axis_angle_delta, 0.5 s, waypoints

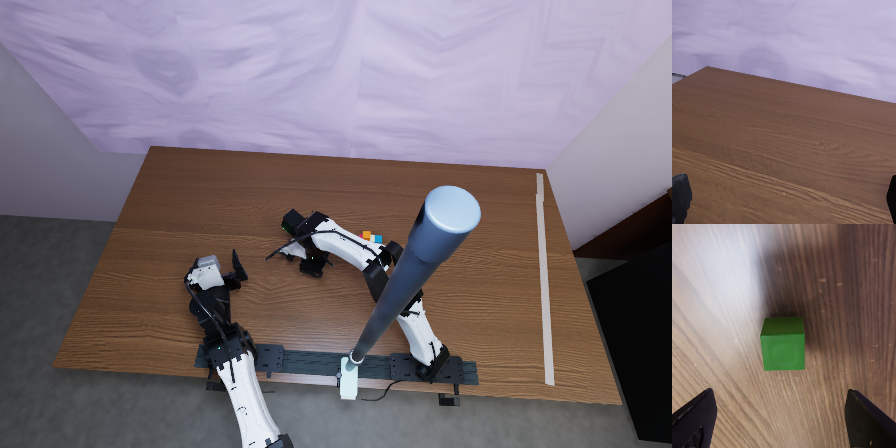R 269 76 73, -1 -1 -100, 97 -24 -1, 59. L 223 336 206, 95 29 -11, 29 -95 7, 96. Camera -100 18 1009, 49 1 -87, 5 -100 2

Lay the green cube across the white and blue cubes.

right position: 0.0 0.0 -4.4; rotation: 0.06 0.21 0.98 1.6; gripper: 6.0
left position: 0.0 0.0 0.0; gripper: 9.6
